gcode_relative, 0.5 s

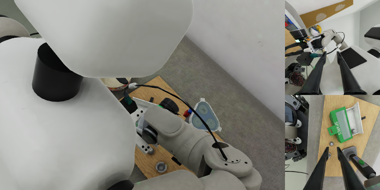R 190 23 88, 6 30 -95, 98 16 11, 19. L 173 95 275, 4 -99 10, -27 8 96, 25. Camera -46 -261 819, 34 44 -83, 79 -61 0

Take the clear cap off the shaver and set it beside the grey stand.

T1 G91 G1 X8.5 Y-0.3 Z28.1 A11.1 B-1.8 C-16.5 S19.7
T2 G91 G1 X0.0 Y0.0 Z0.0 A0.0 B0.0 C0.0 S24.2
